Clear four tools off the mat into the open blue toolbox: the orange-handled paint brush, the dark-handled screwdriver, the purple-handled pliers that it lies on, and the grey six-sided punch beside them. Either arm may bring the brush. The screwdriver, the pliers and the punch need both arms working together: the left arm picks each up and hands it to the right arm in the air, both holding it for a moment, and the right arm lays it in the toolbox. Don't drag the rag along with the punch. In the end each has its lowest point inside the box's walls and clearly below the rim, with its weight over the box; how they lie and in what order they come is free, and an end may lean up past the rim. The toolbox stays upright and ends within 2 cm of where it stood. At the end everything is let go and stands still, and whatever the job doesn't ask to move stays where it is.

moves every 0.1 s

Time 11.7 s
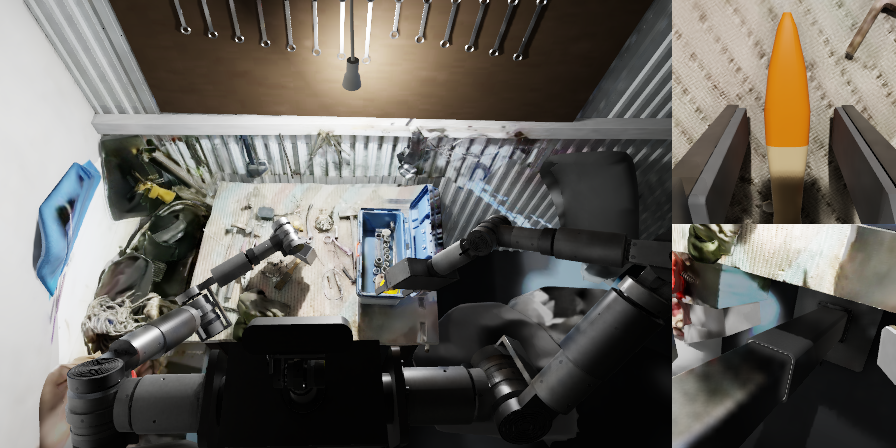C557 R537742351451587501586548516080e636634319 L470825421512598517584500445032e403761355

L500503500
L499503500
L499503500
L500503500
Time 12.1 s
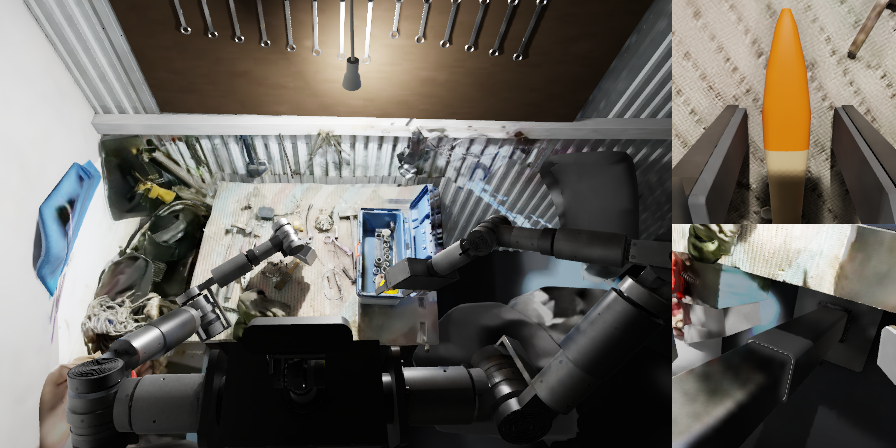C557 R537742351451587501586548516080e636634319 L470826421512598517584499445032e403761355

L500503500
L500500500
L500500500
hold
L499500499
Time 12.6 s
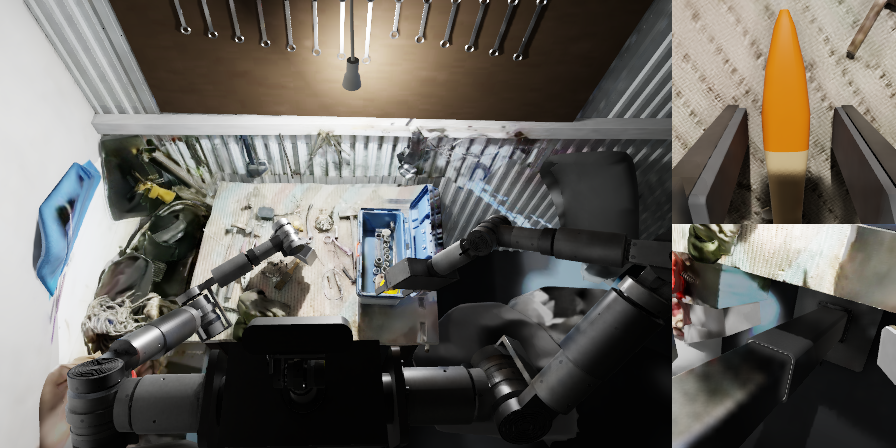C557 R537742351451587501586548516080e636634319 L471826421512598517583500445032e403761355

hold
hold
hold
hold
L500500500500500500468
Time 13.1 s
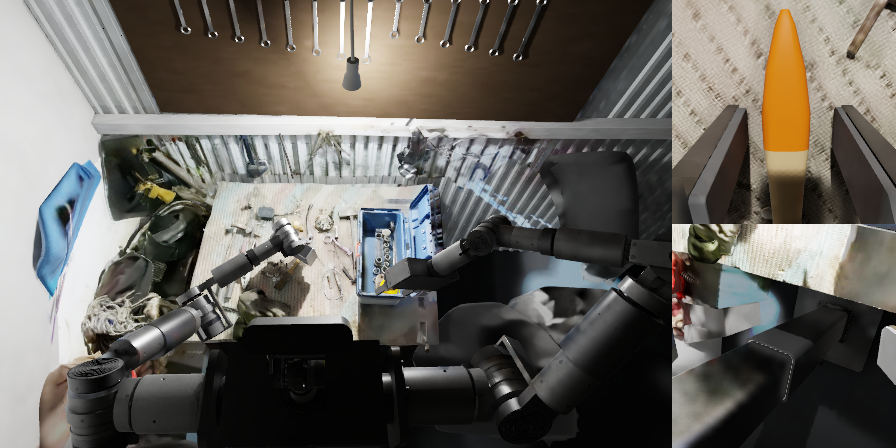C557 R537742351451587501586548516080e636634319 L471826421512598517584500445023e403761355

L500500500500500500468
L500500500500501500486
L500500500500501500486
L500500500500500500486
L500491500
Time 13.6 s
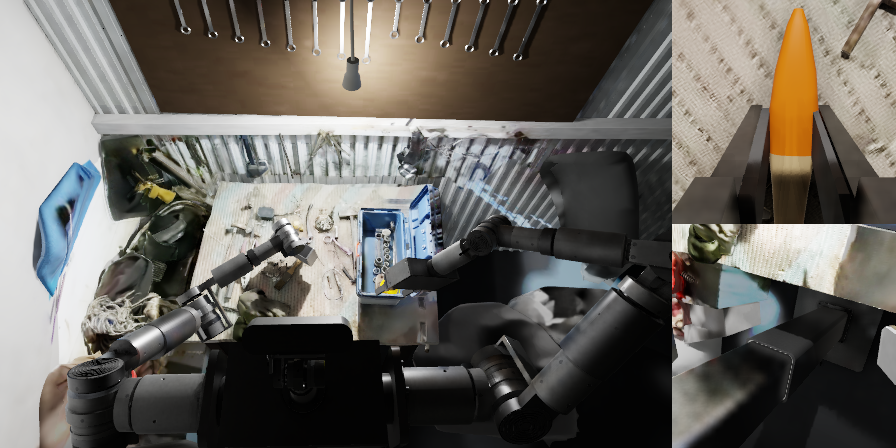C557 R537742351451587501586548516080e636634319 L471826421512598517583499445014e403761355

L499484500
L497481503500495500490
L495481505500489500490
L493481507501485499490
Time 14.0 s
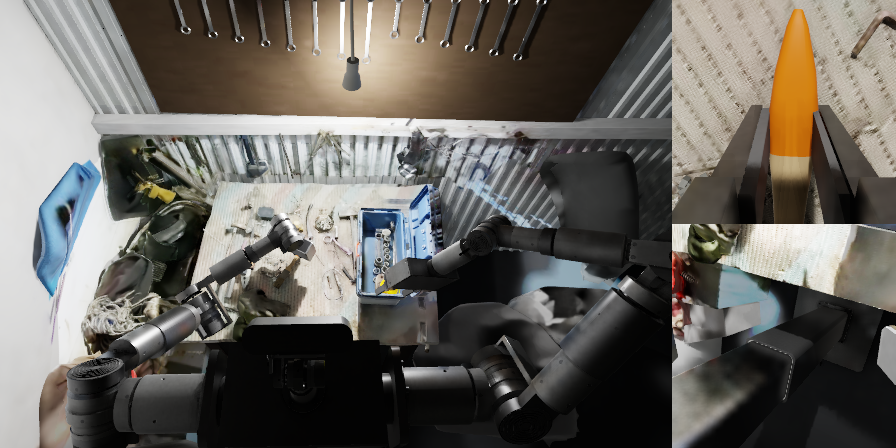C557 R537742351451587501586548516080e636634319 L468819422509598518589500455014e403759356

L492482507500483499490
L491483507500482500490
L491482508500482500490
L491482508500483500490
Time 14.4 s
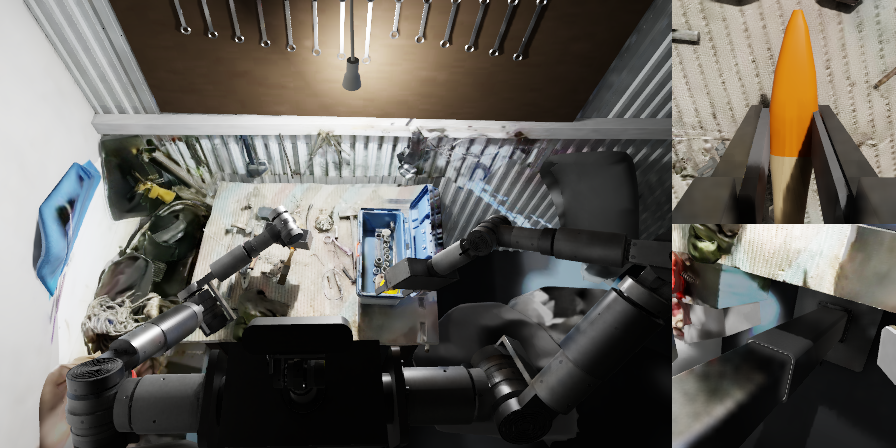C557 R537742351451587501586548516080e636634319 L464812424505598520598500478014e404758357

L491481508500482500490e499485510
L492481507500482499490e498483511
L489480509500483500490
L490481509500482500490
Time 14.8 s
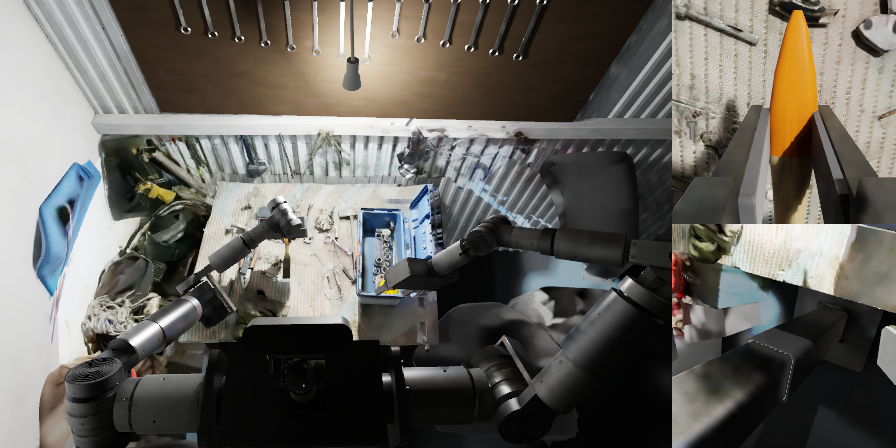C557 R537742351451587501586548516080e636634319 L459804428498598520600500510014e405752361

L490481508500482500490
L491481507500482500490e499481511
L492482508500482500490e497478512
L490483509500486501490
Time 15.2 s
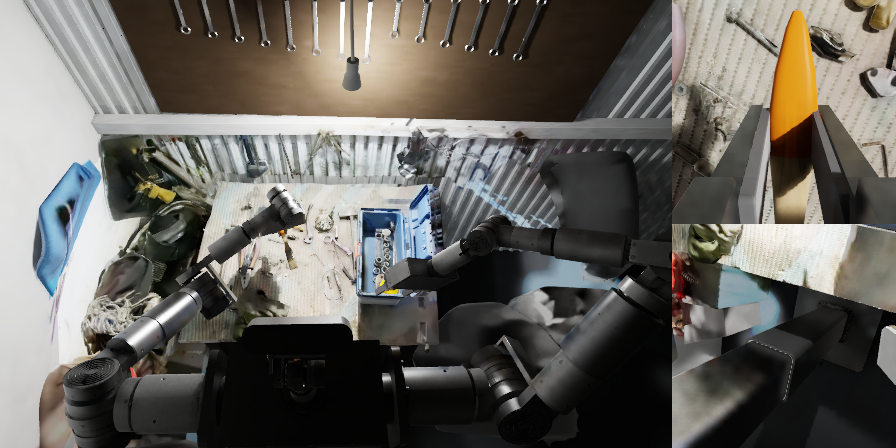C557 R537742351451587501586548516080e636634319 L455796431493598518593500537014e406745364

L492485507500488500490
L495489504500490499490
L497493503500493500490e495488507
L499497502500497500490e494490506
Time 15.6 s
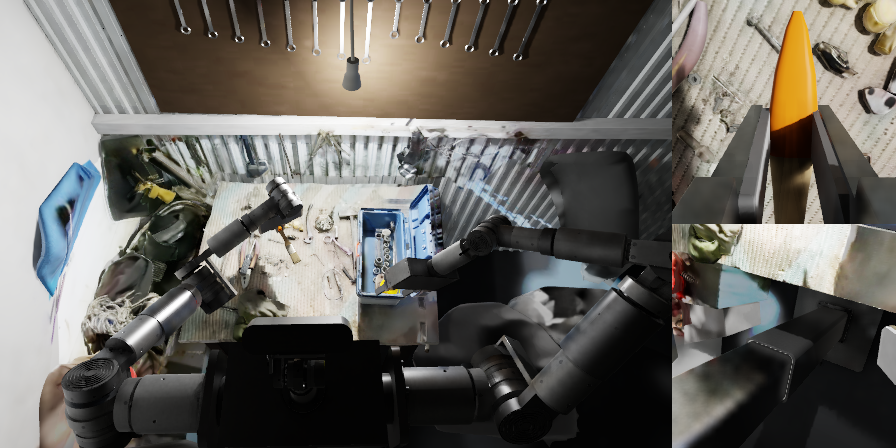C557 R537742351451587501586548516080e636634319 L454793432491598516587500548014e406741366

L498497502
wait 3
R500501501e500500501
R500505504501499498500e496501506
R500509508502497495500e492501513
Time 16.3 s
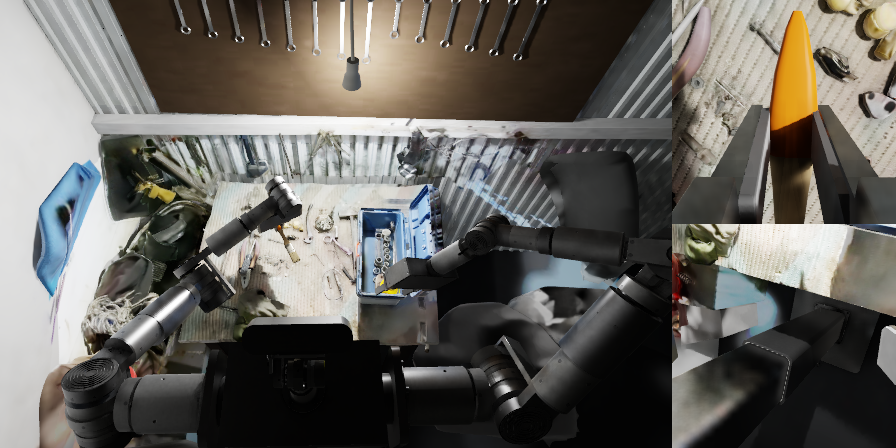C557 R537742351452588502587547516080e635634320 L453792432491598516587500549014e405740367

R500514512503495493500e486502520
R499518517504494492500e482503526
R497522521504493491500e478506532
R495525525505492490500e473509537
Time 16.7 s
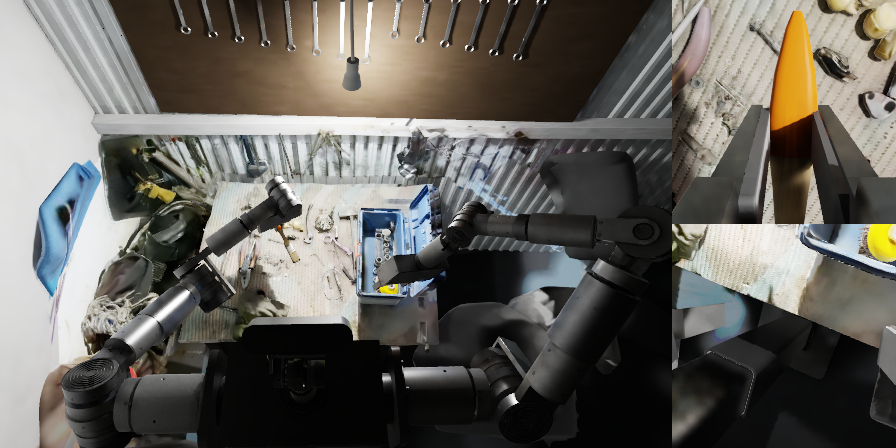C557 R537751360464593504590533529080e626637332 L453792432491598516587500549014e405740367

R491527529506491489500e469513540
R486529532507491489500e466518543
R478530535508491491500e463523544
R472531536509491492500e461527543
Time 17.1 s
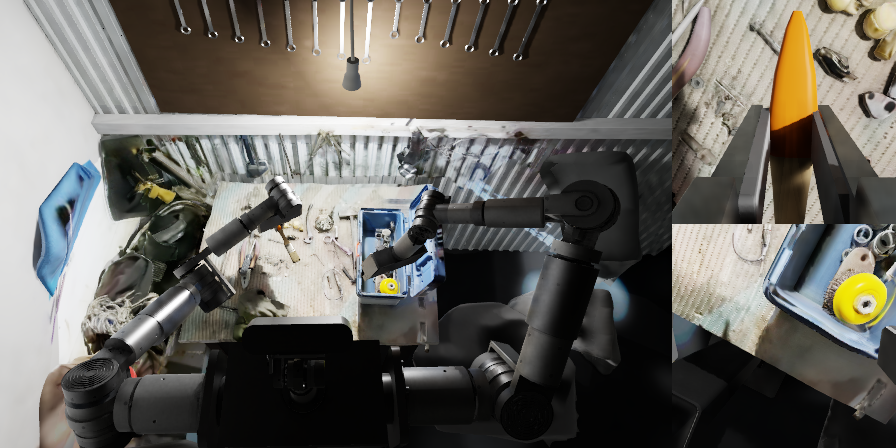C557 R531762376478597514589514543080e612644349 L453792432491598516587500549014e405740367

R465531538510492493500e459532542
R458530536511493495500e458536538
R450528534511494498500e458540535
R446526530510495500500e458543530
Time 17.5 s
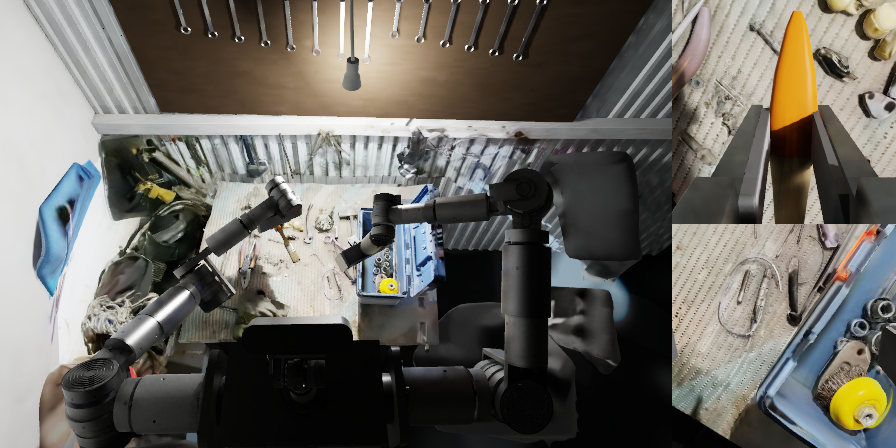C557 R513773393482594529586500552080e594659364 L453792432491598516587500549014e405740367

R443524527510496501500e459544526
R441521522510498503500e459545521
R440518518509499505500e461544516
R444515514508500505500e464541511
